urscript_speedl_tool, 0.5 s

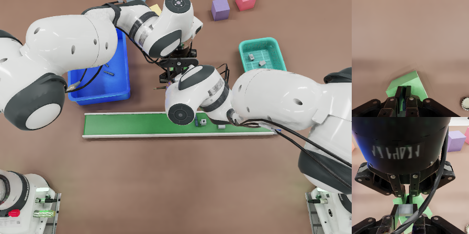R -6 946 520, -3 67 74, 100 0 4, 23. L -5 966 562, 0 100 5, 100 0 4, 8. Camera 1038, -2 94 34, 100 2 0

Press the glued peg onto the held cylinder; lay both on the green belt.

speedl(in_tool([-0.011, -0.001, 0.013, 0.00, 0.00, 0.00]), a=5) # right
rq_move(255) # right
speedl(in_tool([-0.001, -0.001, 0.000, 0.00, 0.00, 0.00]), a=5) # left
rq_move(255) # left
